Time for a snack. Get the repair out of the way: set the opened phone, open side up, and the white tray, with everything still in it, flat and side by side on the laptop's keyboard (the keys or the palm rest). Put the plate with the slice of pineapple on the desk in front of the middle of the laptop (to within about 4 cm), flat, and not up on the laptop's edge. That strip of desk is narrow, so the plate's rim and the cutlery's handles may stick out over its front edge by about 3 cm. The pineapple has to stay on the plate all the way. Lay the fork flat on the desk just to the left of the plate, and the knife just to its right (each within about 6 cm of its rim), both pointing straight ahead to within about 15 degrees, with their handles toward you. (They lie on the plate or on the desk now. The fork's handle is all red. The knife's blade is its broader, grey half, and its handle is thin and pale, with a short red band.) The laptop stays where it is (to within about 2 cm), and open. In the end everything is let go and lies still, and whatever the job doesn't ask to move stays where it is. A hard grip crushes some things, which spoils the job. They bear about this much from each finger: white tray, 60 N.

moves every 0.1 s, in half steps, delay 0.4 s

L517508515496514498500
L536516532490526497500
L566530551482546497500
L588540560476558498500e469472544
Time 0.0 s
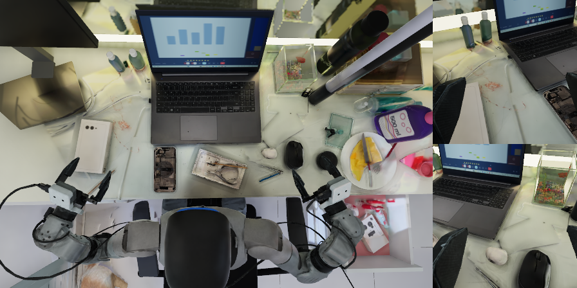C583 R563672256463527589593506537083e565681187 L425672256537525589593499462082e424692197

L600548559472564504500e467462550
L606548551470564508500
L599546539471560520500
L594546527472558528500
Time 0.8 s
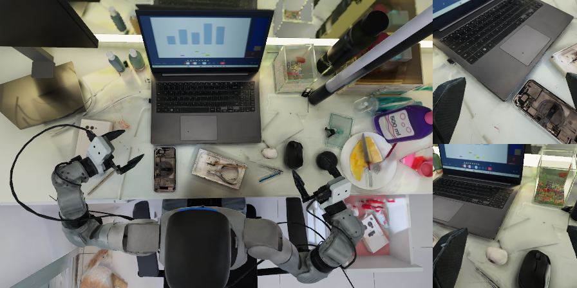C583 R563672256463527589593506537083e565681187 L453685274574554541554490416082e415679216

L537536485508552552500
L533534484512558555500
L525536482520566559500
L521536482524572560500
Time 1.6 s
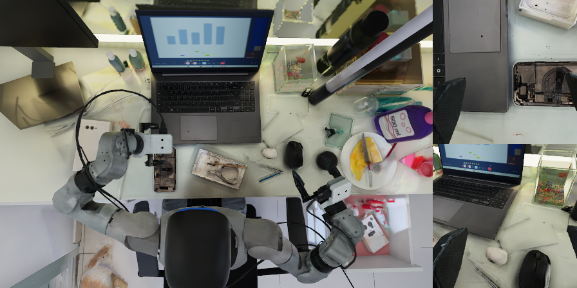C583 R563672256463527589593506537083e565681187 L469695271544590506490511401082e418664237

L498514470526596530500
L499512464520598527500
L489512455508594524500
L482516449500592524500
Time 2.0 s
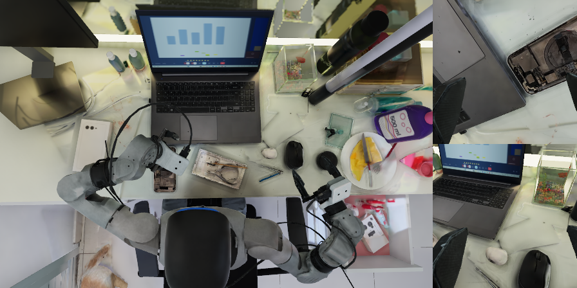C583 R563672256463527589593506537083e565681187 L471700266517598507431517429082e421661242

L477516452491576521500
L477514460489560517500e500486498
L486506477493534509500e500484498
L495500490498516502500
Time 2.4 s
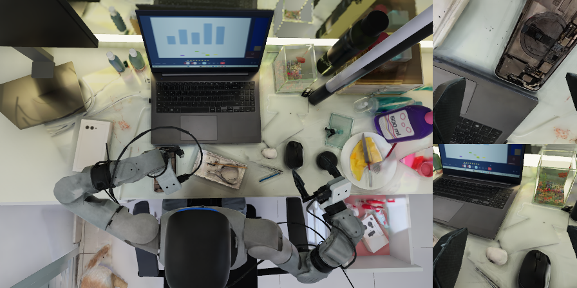C583 R563672256463527589593506537083e565681187 L469704256505600503403506477082e420659240

L504498496
L504496502
L504494504
L504494504
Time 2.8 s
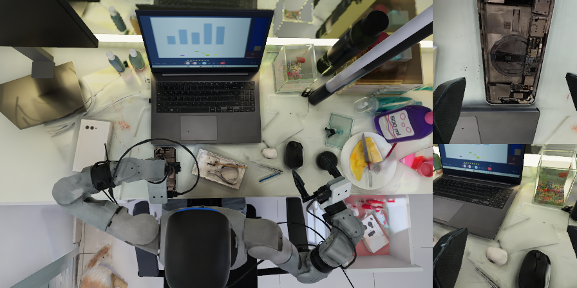C583 R563672256463527589593506537083e565681187 L466706251499600498400499497082e420658240

L504494504
L504496502
hold
hold
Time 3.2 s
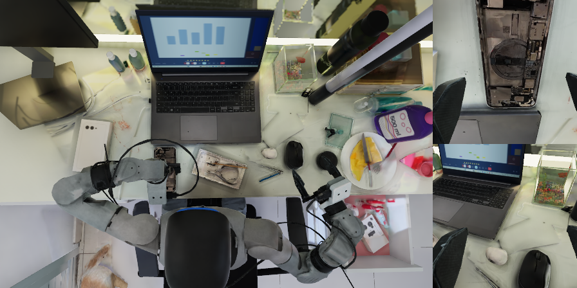C583 R563672256463527589593506537083e565681187 L466706251499600499400499498082e420658240

hold
hold
hold
L498526504
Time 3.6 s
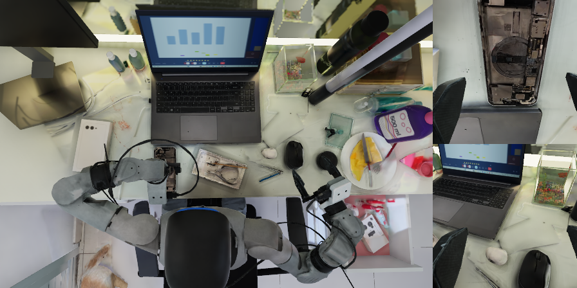C583 R563672256463527589593506537083e565681187 L467706251501600499400501498082e420659240

L498550506
L495556508
L495546508
L494532506
L496526504e504496506
L496516502e504488506
L496510500
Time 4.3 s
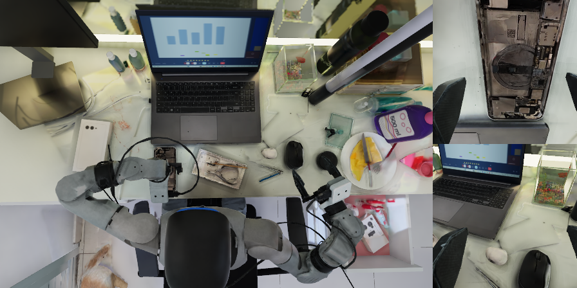C583 R563672256463527589593506537083e565681187 L467714252501600498400501498082e420661241

L494510496498500502460
L496506500500500502460
L496504500500500502460
L496502502500500502460
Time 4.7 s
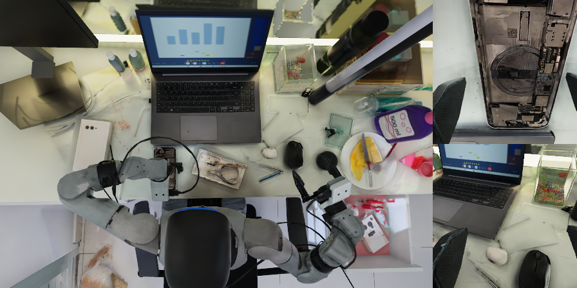C583 R563672256463527589593506537083e565681187 L467716252501600498400501499082e420661241

L496498502500500502460
L498494500e502482502
L498482498e502474500
L500472496
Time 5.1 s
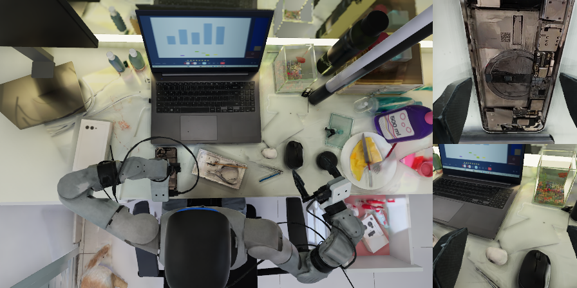C583 R563672256463527589593506537083e565681187 L467716252501600498400501499071e421660241

L499468492
L501464492
L502474494
L502488494
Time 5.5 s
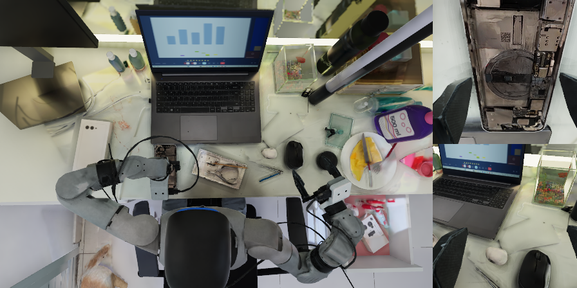C583 R563672256463527589593506537083e565681187 L467714254500600500400500498071e421657242

L502496496
L500496498
hold
hold
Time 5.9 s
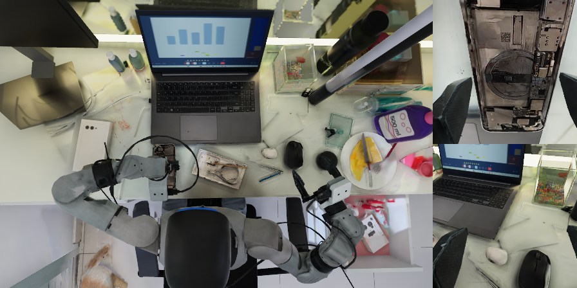C583 R563672256463527589593506537083e565681187 L467710253500600499400500497071e421655241

hold
hold
hold
hold
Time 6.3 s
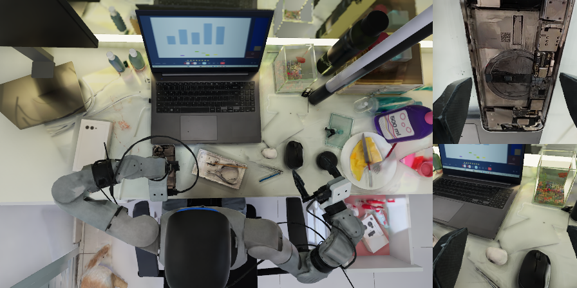C583 R563672256463527589593506537083e565681187 L467709253500600499400500498071e420655241

L507496518500480496490
L516490533499460492490
L526486558497428488490
L531484576495408486490
L530488586493396488490
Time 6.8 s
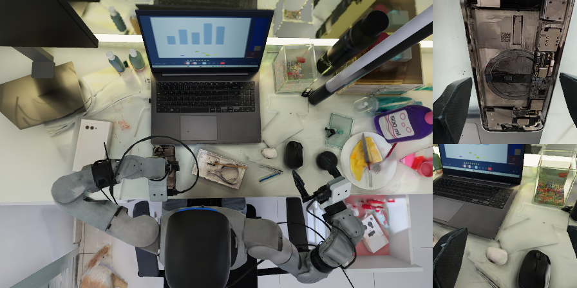C583 R563672256463527589593506537083e565681187 L467709254501600498400501494071e421655242

L526490588491394491490
L522494589492394499490
L518496589492392503490
L514498587495392510490
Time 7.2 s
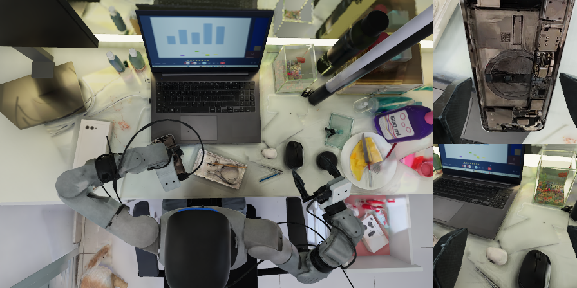C583 R563672256463527589593506537083e565681187 L473707266508600497416505446071e426656247

L508498584495392514490
L501500572501408516490
L494502561505422516490
L491510539507452510490e533492512
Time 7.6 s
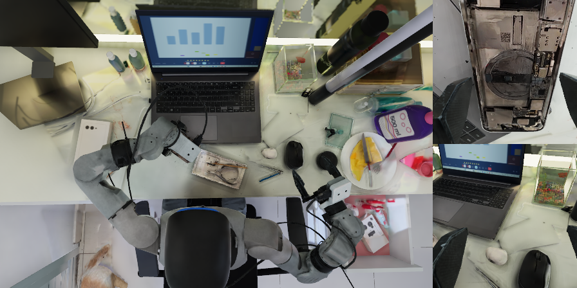C583 R563672256463527589593506537083e565681187 L477707281507600496462499407071e436656256

L494516523506476504490e516496505
L495518510504492502490
L497518510
L499514510
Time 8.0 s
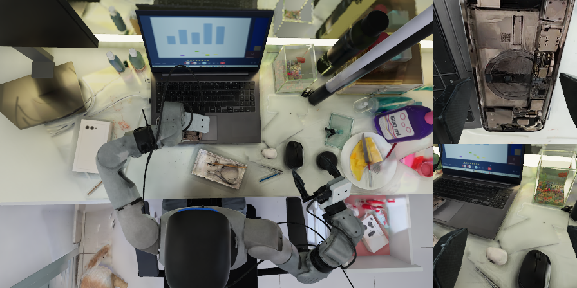C583 R563672256463527589593506537083e565681187 L477709288501600497498497400071e444657260

L499510508
L501502510
L501502510
L499502508506500500514
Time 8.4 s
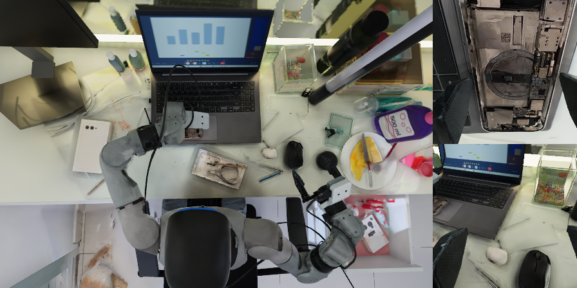C583 R563672256463527589593506537083e565681187 L476713288501600497502497400071e446657261

L501502508506500500512
L501502508504500500510
L501496508
L500496506
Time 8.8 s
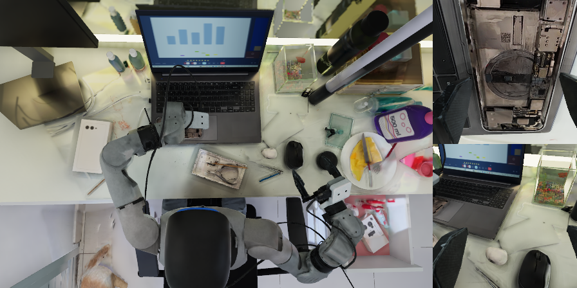C583 R563672256463527589593506537083e565681187 L476713288501600497503497400076e445658261

L500496504
L500496502
hold
hold
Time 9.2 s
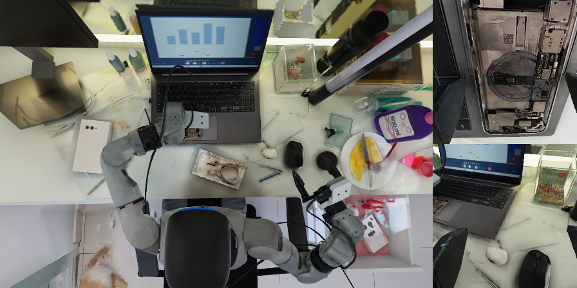C583 R563672256463527589593506537083e565681187 L476714289501600498503498400082e445658261

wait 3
R479514510490488505487 L500490498
R455526521483474509487 L500480496
R420548532467456510479 L490446499504500502500
R396562535457444511485 L480420497504498502500
R384570530452440501479 L432428509517500509500
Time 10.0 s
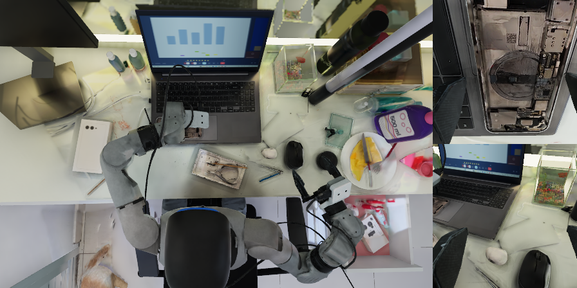C583 R561673257460529587591507540075e567680189 L476712290501600500503500400082e445656261

R385576522451442493486 L393456516523502516500
R394574509459448481480 L365476522532510526500
R402570501464452472486 L361482526538516531500
R413566486474456466481 L363488522539522537500
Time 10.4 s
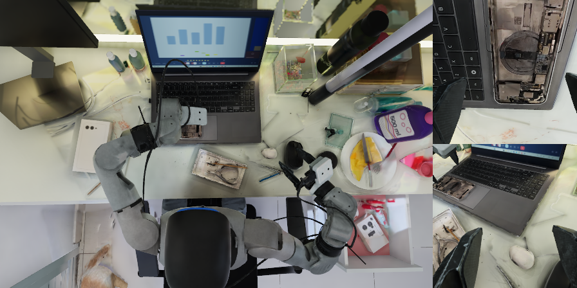C583 R544682264435546561574520564048e573675201 L468699291498600508504508400082e439650256

R422560475479458459487 L363488520539522541500
R437554464493460454493 L367484515539520545500
R447548458503458452500 L371482513539520547500
R465542458505464460500 L400486509531518542500
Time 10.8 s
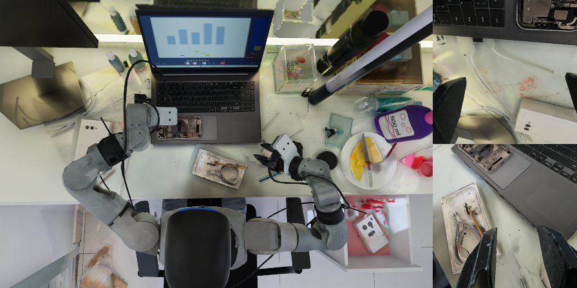C583 R528692265432567532557519580024e576667217 L442694295482593532495531405082e426647244

R477532464508468465500e485474545 L426490505523516536500
R492522474503482480500e493482521 L462500501510510521500
R497512486501492490500 L486506499501506510500
R500504496 L498510500
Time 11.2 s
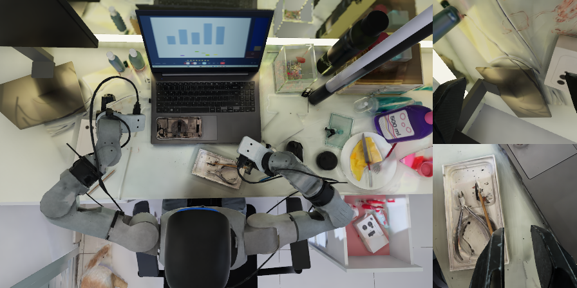C583 R519698261445581521540504592021e575662228 L422690297465578552480548415082e418648233

L500510498
R498496504 L498508498
R498496504 L498508498
R500496504 L498508498
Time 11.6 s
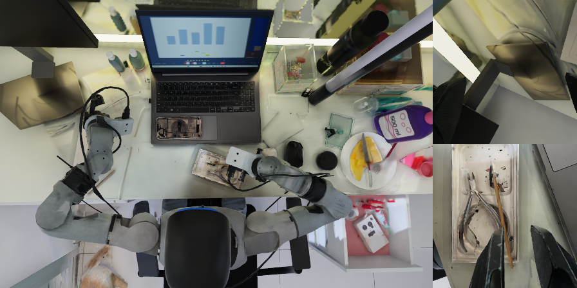C583 R518701257451585517533500594021e574659232 L418689297461572558471550418082e417649228

L498504500
hold
hold
hold
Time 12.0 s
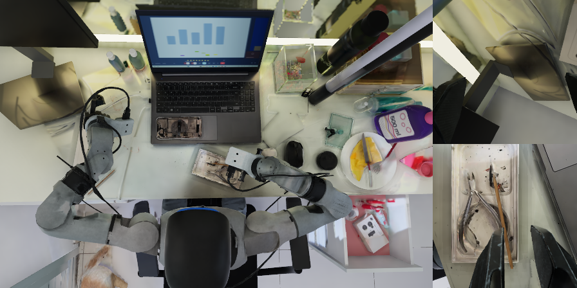C583 R518701257451585517533500594021e574659232 L417689297461572557471549418082e417649228

hold
R486518507
R473536512
R467554512
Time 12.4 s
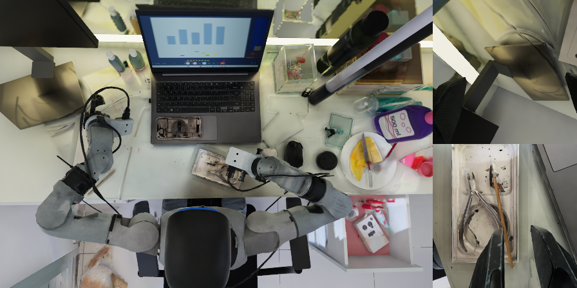C583 R518701257451585517533500595021e573660233 L417690297461572557471549418082e417649228

R471558512
R481548511
R487536509e489512515
R494526506e495500508
R492520503
